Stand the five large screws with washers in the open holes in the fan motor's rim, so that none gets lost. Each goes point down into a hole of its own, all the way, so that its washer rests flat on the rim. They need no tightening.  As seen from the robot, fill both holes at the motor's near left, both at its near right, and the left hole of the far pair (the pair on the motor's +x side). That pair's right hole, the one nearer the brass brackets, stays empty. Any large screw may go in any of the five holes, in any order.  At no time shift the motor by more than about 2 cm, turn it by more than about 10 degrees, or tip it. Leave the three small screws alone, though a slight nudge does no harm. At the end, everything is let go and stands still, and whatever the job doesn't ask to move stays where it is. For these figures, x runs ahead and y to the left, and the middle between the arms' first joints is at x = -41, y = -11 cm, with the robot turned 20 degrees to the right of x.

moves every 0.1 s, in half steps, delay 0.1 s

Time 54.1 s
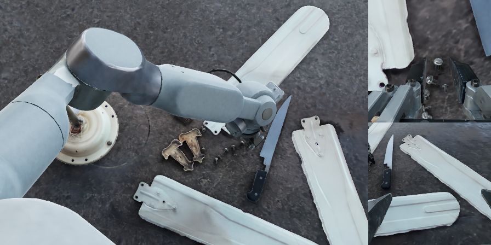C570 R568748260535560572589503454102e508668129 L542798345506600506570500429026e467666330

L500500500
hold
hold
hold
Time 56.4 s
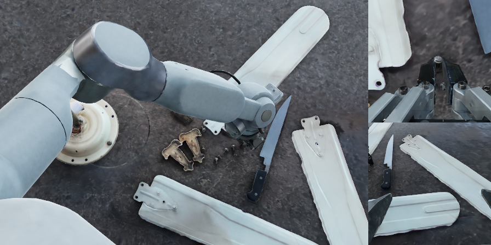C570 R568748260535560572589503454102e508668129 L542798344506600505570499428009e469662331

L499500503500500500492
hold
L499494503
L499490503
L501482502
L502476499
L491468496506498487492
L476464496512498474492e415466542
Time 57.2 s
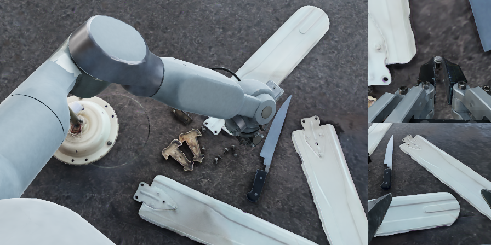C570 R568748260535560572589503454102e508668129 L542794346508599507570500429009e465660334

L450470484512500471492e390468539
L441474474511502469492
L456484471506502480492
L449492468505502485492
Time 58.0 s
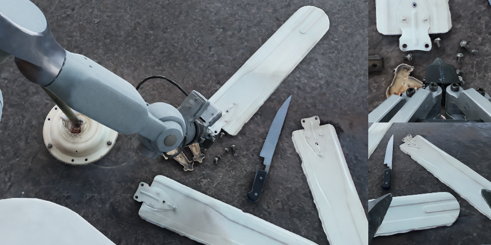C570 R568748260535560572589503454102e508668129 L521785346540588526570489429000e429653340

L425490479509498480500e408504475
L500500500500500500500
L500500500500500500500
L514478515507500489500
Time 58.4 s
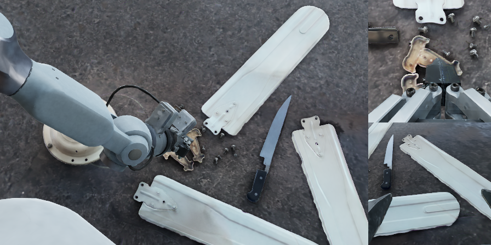C570 R568748260535560572589503454102e508668129 L513784344547584529569486429000e418654337

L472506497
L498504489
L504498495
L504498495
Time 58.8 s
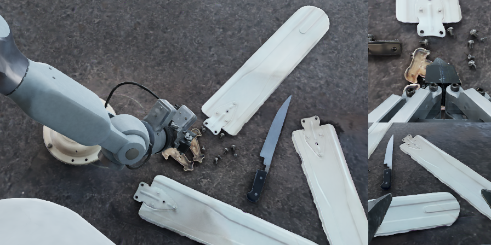C570 R568748260535560572589503454102e508668129 L512783345548582531569486429000e417653337

L521506499492496505516
L534514505484490512516
L547512518482486516514
L544514524480484520500
L541510524480482520500
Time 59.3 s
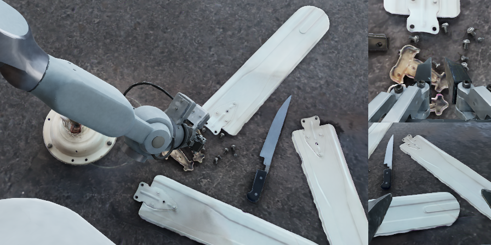C570 R568748260535560572589503454102e508668129 L517787344537590522576485436016e425655338

L538506523481482519500
L532504520480482520500
L527502521480482520500e558518494
L523502526481484522500e561518492
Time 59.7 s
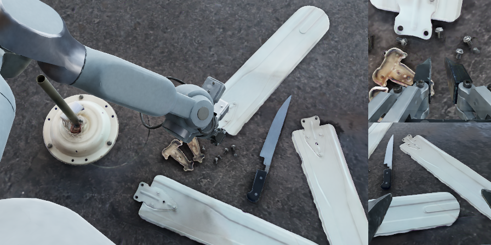C570 R568748260535560572589503454102e508668129 L524789345520598509585488449016e439657339

L519504519480484525500
L515506516483486522500
L517504523487488520500
L506504520492492514500
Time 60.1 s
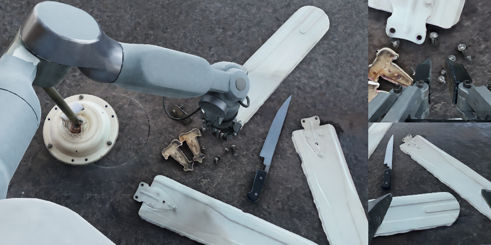C570 R568748260535560572589503454102e508668129 L527790345503600495591495458016e452660337

L505504518497496507500
L500508512497496507500
L503510505498496504500
L502510503
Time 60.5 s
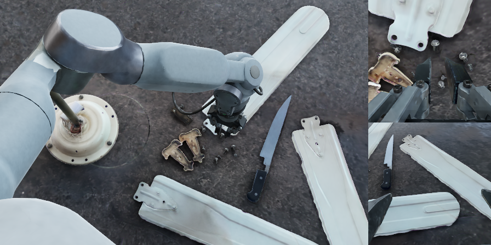C570 R568748260535560572589503454102e508668129 L529791348497600492592499461016e459662335

L496508500
L497504499
hold
hold
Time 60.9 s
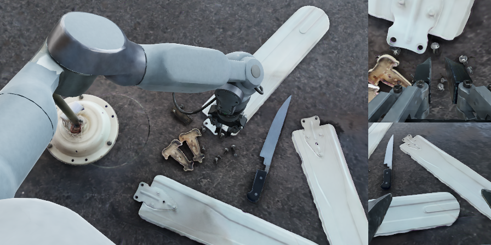C570 R568748260535560572589503454102e508668129 L528792348497600491592499461016e460663334

L500508500501500502494
L498514501501498502494
L497516502
L493516504
L495514503
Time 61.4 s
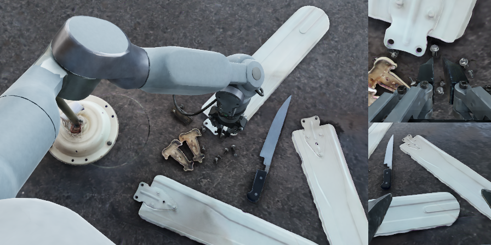C570 R568748260535560572589503454102e508668129 L529794348497600492593500462011e462663333

L497512499
L497510499
L497510499
L497510502
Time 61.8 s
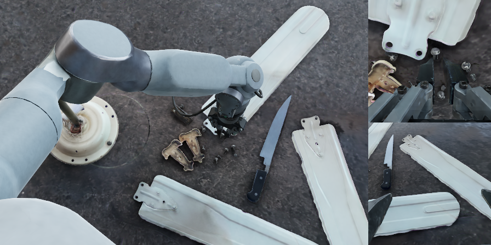C570 R568748260535560572589503454102e508668129 L529796349497600492593500462011e463665332

L497510502
L498508501
L497506499
hold
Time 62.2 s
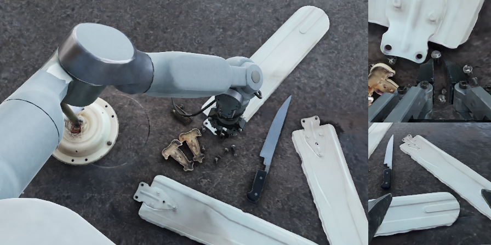C570 R568748260535560572589503454102e508668129 L529798349497600492593500462011e464665331

hold
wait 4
L500500500500500500489
L500498500500500500489
hold
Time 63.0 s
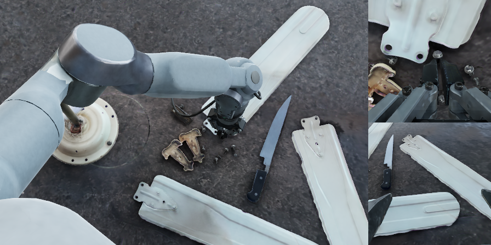C570 R568748260535560572589503454102e508668129 L528798349497600492593500462005e464666331

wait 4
L500498500
L501498497
L502498496
L504500495
L502500496
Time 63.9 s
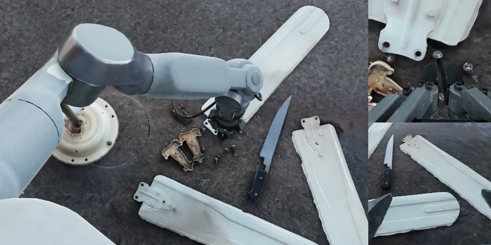C570 R568748260535560572589503454102e508668129 L528798348496600492592500462004e463666331

L502500496
L504500495
L502500496
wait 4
L502500499498500501514
L502500499498500501514
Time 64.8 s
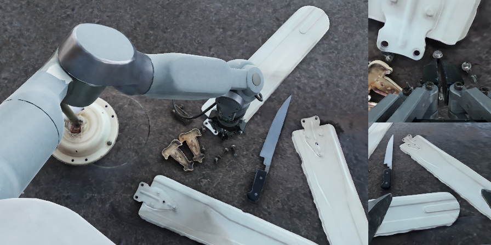C570 R568748260535560572589503454102e508668129 L529798347496600492593500462005e464666331

L500500504500500500511
L501500509
L502500511
L503500512
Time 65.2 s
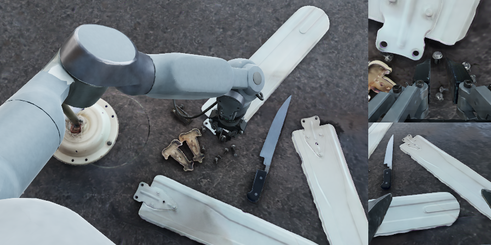C570 R568748260535560572589503454102e508668129 L529798348496600491593500462017e464666331

L504500507
L503500505
hold
hold
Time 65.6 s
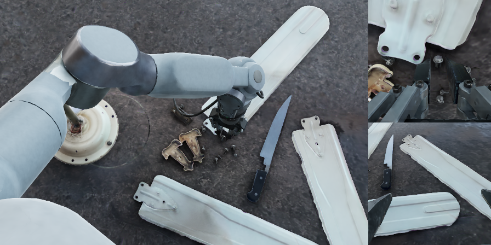C570 R568748260535560572589503454102e508668129 L529798349496600491593500462017e465666330

hold
hold
L501498502500500500483
L501498502500500500483
L501498502500500500491
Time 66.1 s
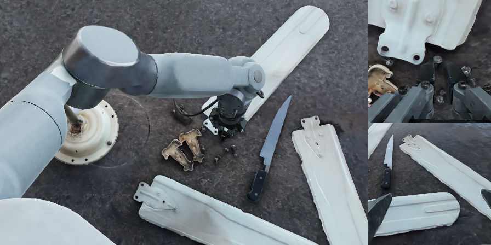C570 R568748260535560572589503454102e508668129 L529798349496600491593500462010e465666330

L501498502500500500491
L500500500500500500491
L500500500
hold
L500494500
L500490500
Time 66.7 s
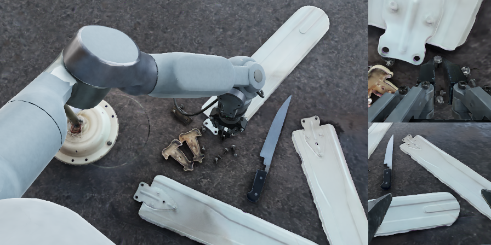C570 R568748260535560572589503454102e508668129 L529798349496600491593500462010e465666331

L500482500
L498476501
L484474494510500489491
L468474487519500478491
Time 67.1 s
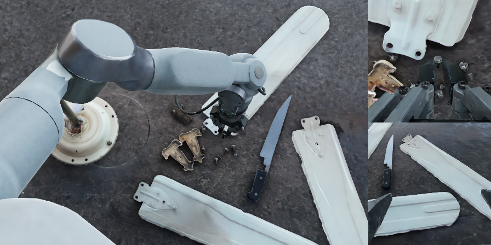C570 R568748260535560572589503454102e508668129 L529794350498600493593500463010e461663333

L444478467521504477491
L440482450521506477491
L453490449513504483491
L449492454510502486491
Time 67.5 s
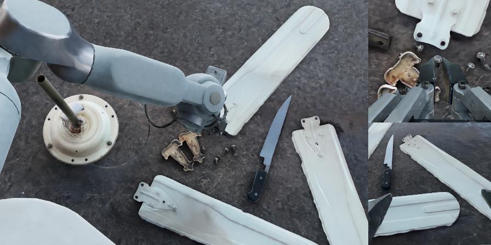C570 R568748260535560572589503454102e508668129 L519789349513598511592492462010e437659338

L445486469517502482491
L433490465516502485491e409498484
L429494460516502488491e415500478
L434488464518500487491
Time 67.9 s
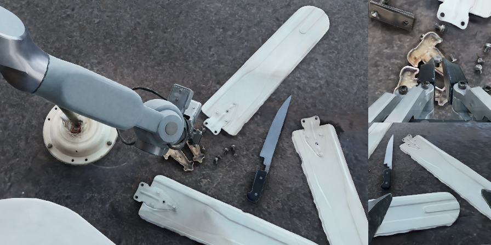C570 R568748260535560572589503454102e508668129 L508786345525594525590487459010e421657337

L429488467518500487491
L428492465516502488491
L425492467517500489491
L422490471518500491491
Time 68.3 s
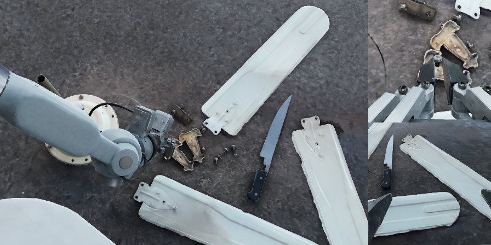C570 R568748260535560572589503454102e508668129 L495783342534585539589484457010e408655333

L446498475511500495491
L444498479510498496491e460504474
L438488485517498494491e450504466
L414492481520496494491
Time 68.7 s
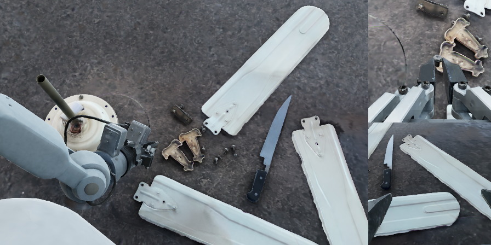C570 R568748260535560572589503454102e508668129 L485780339540578549588484455010e400655328

L443498482511498495491
L443498484511498498491
L435488494517498496491e459504465
L412496487519496500491e449506454
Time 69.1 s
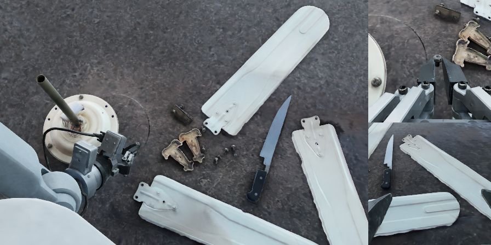C570 R568748260535560572589503454102e508668129 L476777338543570557587484454010e394655325

L434498492513496501491
L441498493512496500491
L433486502518496498491
L406496498517492501491
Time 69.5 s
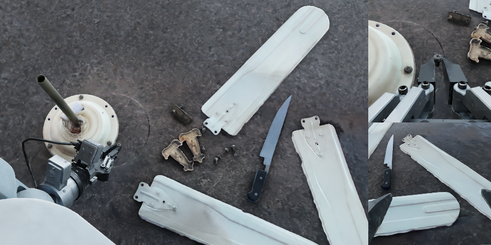C570 R568748260535560572589503454102e508668129 L463775336544561566587488453010e384657314

L432498501511494502491
L433498502511494502491
L436488507516496499491e445500398
L411494505517494501491
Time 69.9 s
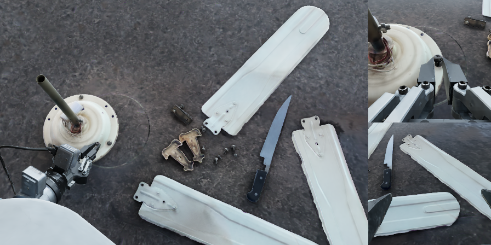C570 R568748260535560572589503454102e508668129 L452773337543554573588492454010e374657301

L429496504511494502491
L429496512512492504491
L435490517515494502491e477504389
L421496514515492505491
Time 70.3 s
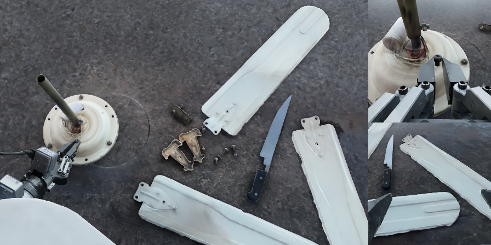C570 R568748260535560572589503454102e508668129 L439771338541545580590497456010e366658279

L417494526518492505491
L423496532519494504491e509524380
L442500520510494505491e512518407
L445502525508492505491
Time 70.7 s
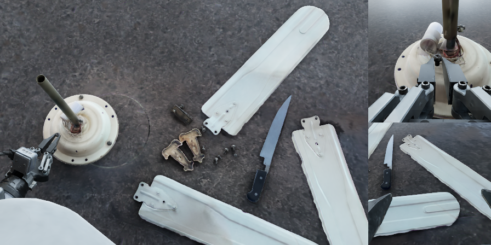C570 R568748260535560572589503454102e508668129 L428770341538536585591503458010e365661258

L456498535511496502491
L460506537509496506491e523528462
L465506539506496506491e521526470
L474506538501498502491
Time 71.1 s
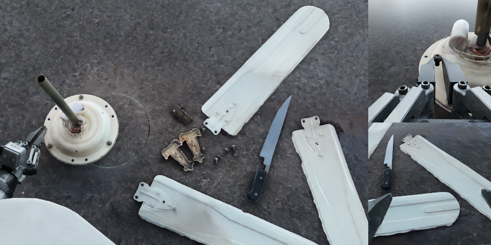C570 R568748260535560572589503454102e508668129 L418771347534533588592509461010e369666250

L481508533497500502491
L489508528488504503491e497496499
L496508527481506500491e493488497
L494500525482506497491
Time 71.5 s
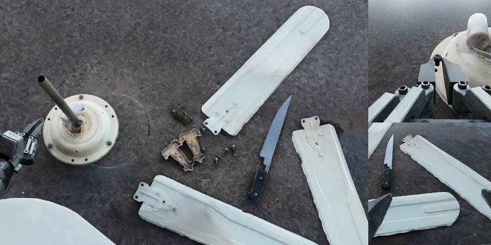C570 R568748260535560572589503454102e508668129 L416775353535539585591507460010e369666250

L497502518482508497491
L500502514487506499491e492490510
L502504511493504500491e501502497
L500506507
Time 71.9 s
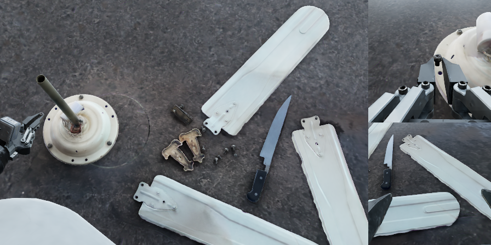C570 R568748260535560572589503454102e508668129 L415776357539548579590501455010e367664252

L501504509
L502508503
L504510500
L505510497e512514485
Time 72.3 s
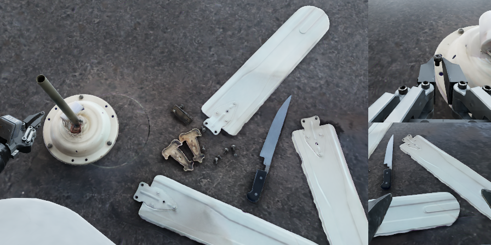C570 R568748260535560572589503454102e508668129 L415777358539549578590500455010e368665252

L503508498e513516483
hold
L498498504
hold
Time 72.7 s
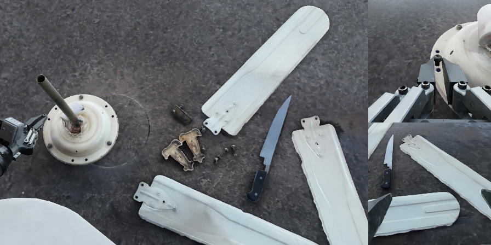C570 R568748260535560572589503454102e508668129 L416779357539549578589500455009e370667250

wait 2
L503504498
L505510497
L505510497
L502512499
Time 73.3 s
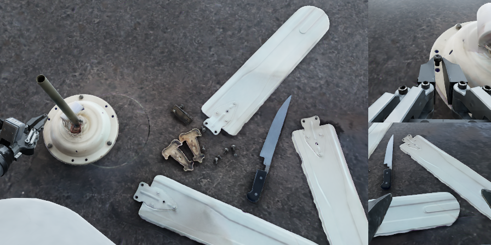C570 R568748260535560572589503454102e508668129 L417779357539549578589501455009e370668250

L500514500
L501512497e514516489
L501510497e514514484
L497506502
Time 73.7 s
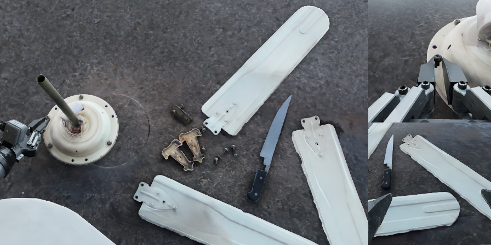C570 R568748260535560572589503454102e508668129 L417781357539549578589501455009e372670249

L499504506
L502504503
L501504502
L502506499
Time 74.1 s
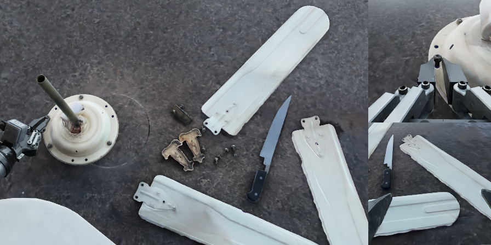C570 R568748260535560572589503454102e508668129 L417782357539548578589501455009e373672249

L502506499
L502504499e510510489
L503504501e511510488
L499504503
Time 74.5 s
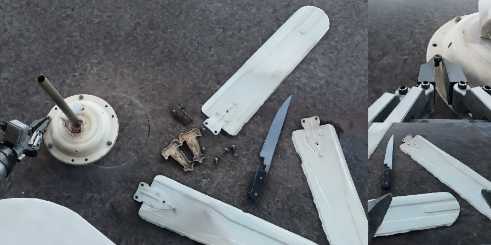C570 R568748260535560572589503454102e508668129 L417783357539549578589500455009e374673248

L499502503
L498504501
L499504498
L499504498
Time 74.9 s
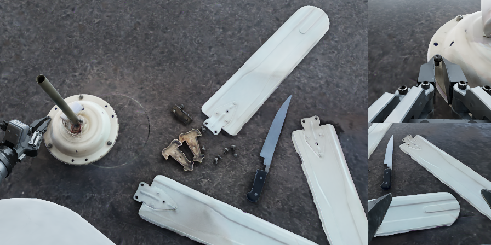C570 R568748260535560572589503454102e508668129 L417784357539549578589500455009e375673248

L501506497
L502504499
Le506506491
Le506506491
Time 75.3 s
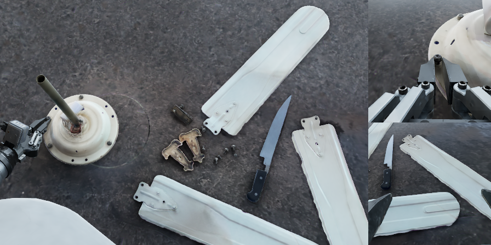C570 R568748260535560572589503454102e508668129 L417784357539549578589501455009e375674248

hold
hold
hold
L499502498500500500514
L499500498500500500508
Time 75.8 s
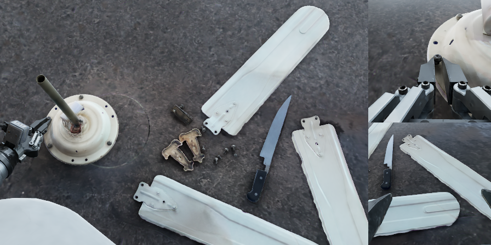C570 R568748260535560572589503454102e508668129 L417784357539549578589501455010e376674247

L499494498500500500505
L499486498
L498478497
L495472496
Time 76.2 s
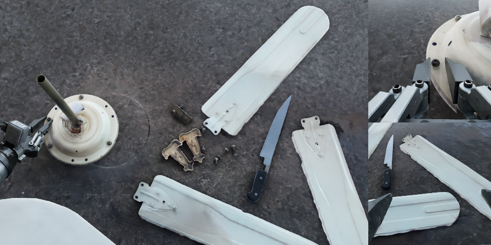C570 R568748260535560572589503454102e508668129 L417783357539549578589500455017e375673246

L496464479491502501500
L497458462482506505500
L519458452482508505500
L544464451483506504500e478450476
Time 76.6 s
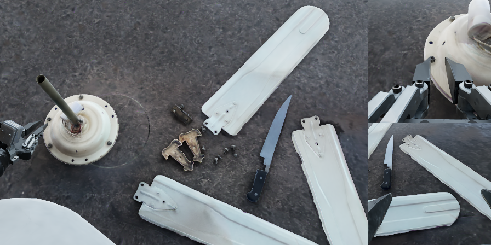C570 R568748260535560572589503454102e508668129 L417777351539556573589498454017e369664243

L554470451482506502500e485462476
L559476463484506501500
L564484471485506502500
L573486473485506502500
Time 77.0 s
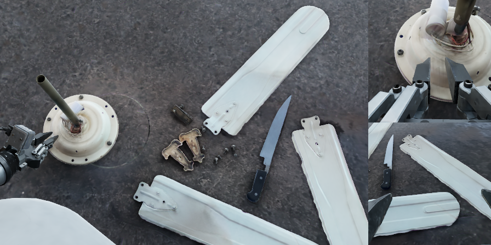C570 R568748260535560572589503454102e508668129 L425774343540565564587494451017e366657240

L549488483491504501500
L550494485488504500500
L558502482483504504500
L580492487484506501500
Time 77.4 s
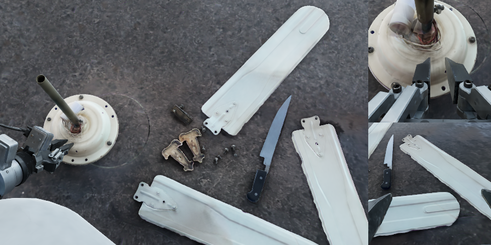C570 R568748260535560572589503454102e508668129 L435774338540573556586491450017e365657242

L554490496490504499500
L553494497491504501500
L561504492485506502500
L584498494484508501500
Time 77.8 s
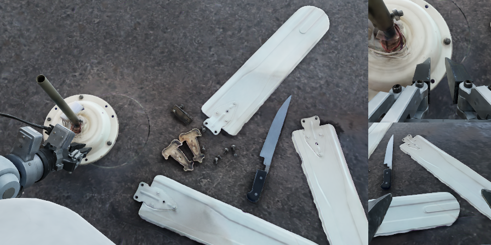C570 R568748260535560572589503454102e508668129 L448774335540580545585487448017e366661247

L553494502491504501500
L553496502490504499500
L561506495483504504500
L577502501482506502500
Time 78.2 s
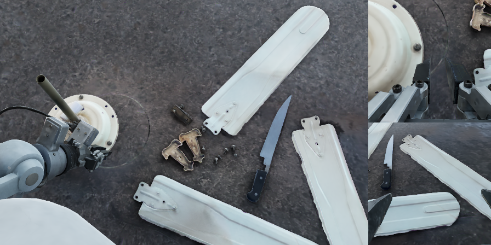C570 R568748260535560572589503454102e508668129 L460775333540585534583482447017e369667254

L554496503490504499500e507512567
L551500506491504501500e508510576
L557512497483508506500
L578508503481506503500
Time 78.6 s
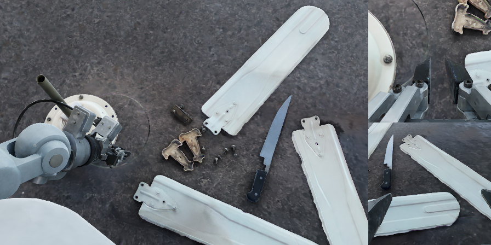C570 R568748260535560572589503454102e508668129 L471776332539589523582478447017e373673265

L549502509491502501500e524518556
L548506508491504501500e519504575
L553514502484506505500
L571510512483506504500
